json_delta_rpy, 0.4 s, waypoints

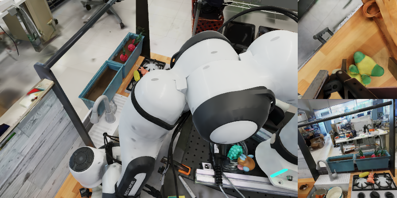R 532 307 138, -1 0 -100, 64 77 -1, 70. Camera 286 422 1017, 25 -55 -80, -91 -41 0

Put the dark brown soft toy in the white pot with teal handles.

{"arm": {"position": {"x": 14.1, "y": -18.1, "z": 42.8}, "rotation": {"roll": 0.0, "pitch": -0.2, "yaw": -1.5}}}
